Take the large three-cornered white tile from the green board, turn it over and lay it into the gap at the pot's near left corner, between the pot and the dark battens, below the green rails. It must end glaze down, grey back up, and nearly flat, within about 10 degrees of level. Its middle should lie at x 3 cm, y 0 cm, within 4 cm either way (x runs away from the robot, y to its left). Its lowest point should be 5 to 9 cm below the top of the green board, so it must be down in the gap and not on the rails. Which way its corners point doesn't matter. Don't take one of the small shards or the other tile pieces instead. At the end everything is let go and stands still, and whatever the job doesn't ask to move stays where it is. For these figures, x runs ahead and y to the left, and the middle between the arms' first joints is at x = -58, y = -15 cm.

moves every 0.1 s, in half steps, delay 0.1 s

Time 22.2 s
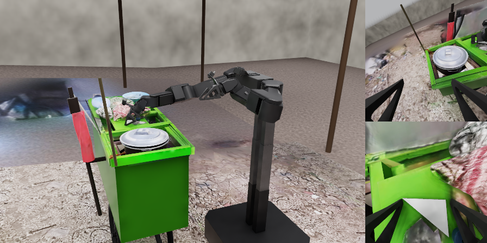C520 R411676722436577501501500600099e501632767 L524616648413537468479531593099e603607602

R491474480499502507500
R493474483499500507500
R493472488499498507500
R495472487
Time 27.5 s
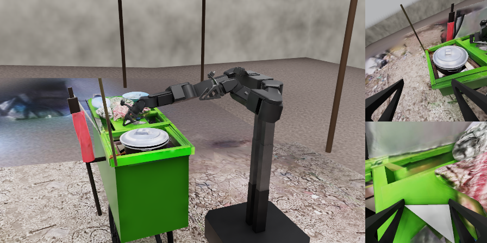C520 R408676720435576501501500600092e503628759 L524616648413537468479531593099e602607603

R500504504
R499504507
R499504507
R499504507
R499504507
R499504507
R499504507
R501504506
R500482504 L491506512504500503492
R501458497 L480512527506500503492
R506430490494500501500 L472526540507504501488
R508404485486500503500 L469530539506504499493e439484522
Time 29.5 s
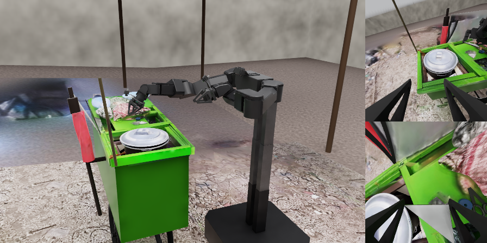C520 R420658714448583481512530595092e500628771 L515623660410536473479518596066e582605611

R540446456462502498500 L471520534506502503489
R541450455462502498500 L471524534507500501493
R541444455462502498500 L470530537506502499488
R541438453461502499500 L469526539505502502492
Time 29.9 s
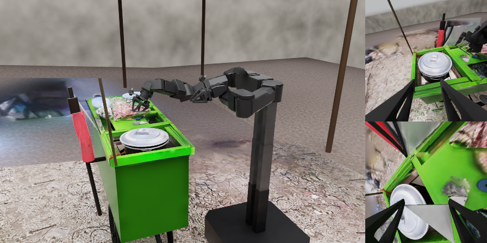C520 R429655707454581462521551584092e501634773 L509625667409533476479513597051e573606616

R542438448461502499500 L472528536508500502488
R549442439460500497500 L470528537507502501492
R551442438460500497500 L468530533509500500487
R548440447461502499500 L470522532510500501491
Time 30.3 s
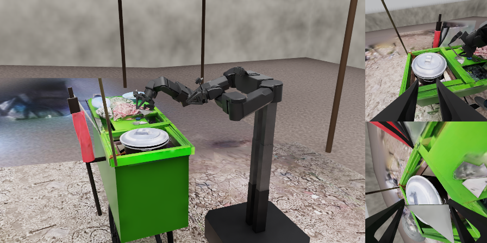C520 R437652700459573445530568567092e503644772 L504629674408532478480508598034e565612621

R548440449461504499500 L466520534509500500489
R548440449458504498500 L466522530507500501493
R549438448458502498500 L462518527505500502500
R549438453460504497500 L461524525506500499500
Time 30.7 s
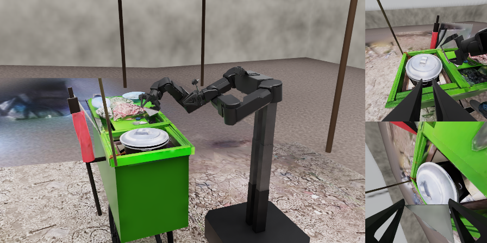C520 R446649692461560430539579547092e509655764 L498631679407531480480503598020e560619625

R530446472474502503500 L476516518
R527446474474502503500 L477514512
R522448481473506501500 L473510510
R529450473472504499500 L473514513e491548516
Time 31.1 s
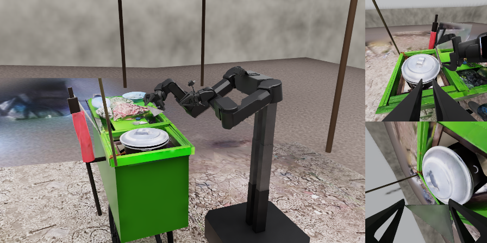C520 R452646687462549422545584531092e515662756 L493633682407530481480501598020e558625628

R523456479484502504500 L482512510e495542512
R514454488485502506500 L485514506
R509454495485504506500 L483510507
R514458488484504504500 L485508510
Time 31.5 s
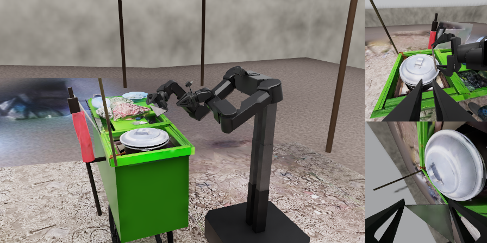C520 R456644683462543418549585522092e520666751 L490635683407531481480501598020e557631629

R515458485486502503500 L487510509
R512456489486502503500e506498485 L486510508e497532511
R509456495487504505500 L486510508e498536513
R507460501489506506500 L487514509
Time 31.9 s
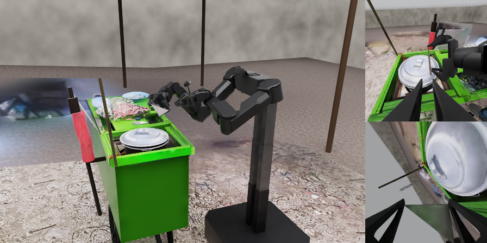C520 R459643680464537414551585515092e523668747 L488635684407530481480502598020e557633631

R504464500492506507500 L490508507
R502462499495504507500 L494504506
R496464505498504508500 L497506504
R493464508498504508500 L497506506
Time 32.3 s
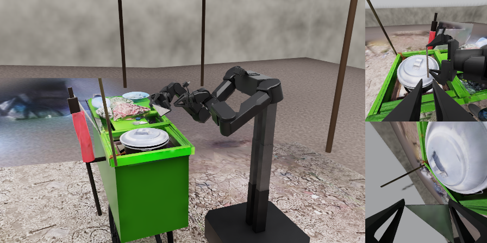C520 R460643679464535414553584512092e525669745 L487635684407531481480501598020e557636632

R494464506498504508500 L497506506
R492464507498504508500 L498504505
R496468505498502508500
R498474501498502505500
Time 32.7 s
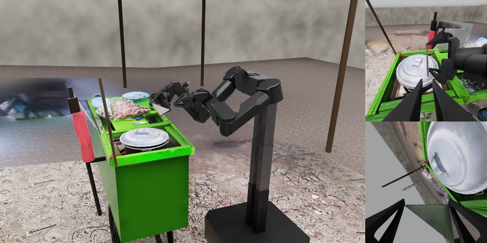C520 R460641680462534414551585511092e524669745 L486636685407531481480501598020e556636632

R498486501
R501494497
hold
hold
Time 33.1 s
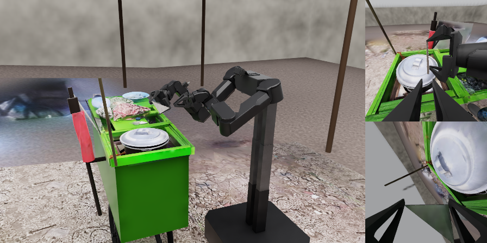C520 R459639680461533414550586510092e524668745 L486636685407531481480501598020e556637632

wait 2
L483508498
L471512497
L476514493
L480510493
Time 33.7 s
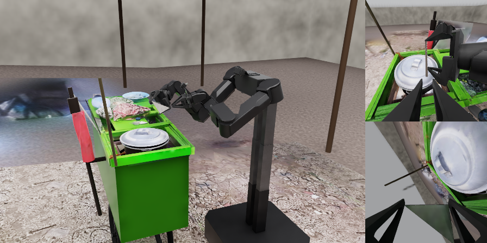C520 R460639680461533414550586510092e524668745 L483638685407531481481501598020e556639633

L481506494e505526504
L484506495e504526507
L489506497
L490500494
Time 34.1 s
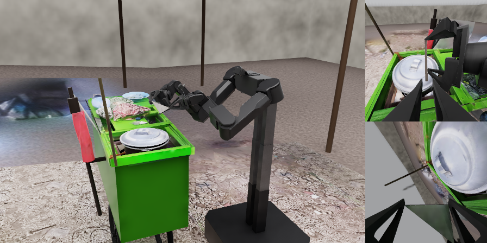C520 R460639680461533414550586510092e524668745 L480639684407532481480501598020e557643634

L486502496
L486504496
L487506498
L492502498500500500494
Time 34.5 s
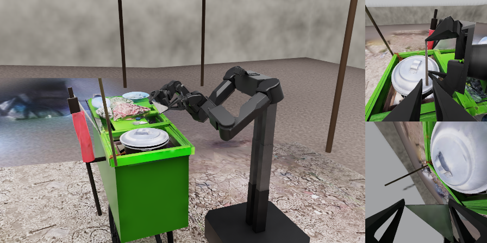C520 R460639680461533414550586510092e524668745 L477640683407531481480501598020e557645635

L497502499500502500494
L500500500500500500490
L501500497500500500491
L500498500498500501494
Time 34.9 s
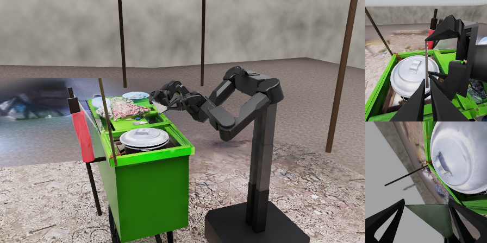C520 R459639680461533414550586510092e524668745 L476640683407532481481500598009e557645635

L502498499498500501495
L500498500498500501495
L502498499501500502495
L502496499501500502504
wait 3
R502500499500500500514
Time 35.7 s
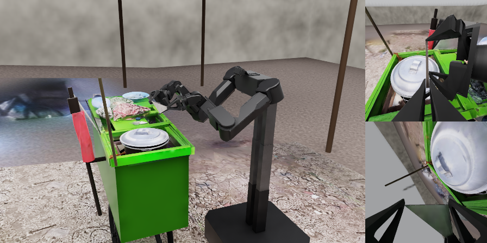C520 R459638680461533414550586510092e524668745 L476640683407532481481500598007e557645635

R500502500500500500509
R500500500500500500507
hold
hold
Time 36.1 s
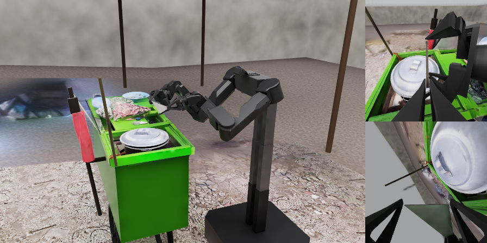C520 R459638680461533414550586510099e524668745 L476640683407532482481500598007e557645634

hold
R495500523498502505500 L504502478501500493500
R490500549496504509500 L509504454502500487500
R484504570493512520500 L512502430505494477500
R475502584490522528500 L511502419506490469500
R490512553494514515500 L505484429505492472500
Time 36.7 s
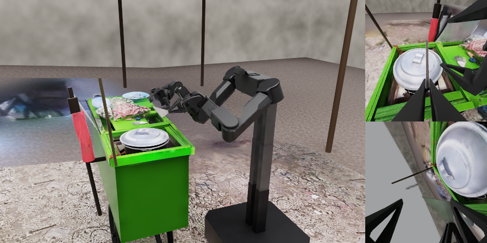C520 R458636687454524415541591504100e525672749 L479645677413547484482499598007e561644630

R497516524e504520528 L502474428506490474500
R491506514e490504528 L503482421507488471500
R489508517 L503490421508488468500e521422464
R496508509 L500486420506488469500e522414465
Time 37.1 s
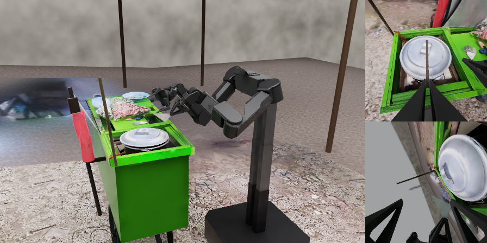C520 R457637691450520416538593500100e527677753 L482646668428568487480497598007e564636624

R500506504 L501476413499488473500
R497504504 L505490420506488469500
R496504505 L506496422508488468500e519436481
R497504504e492502523 L505488420506488469500e518424483
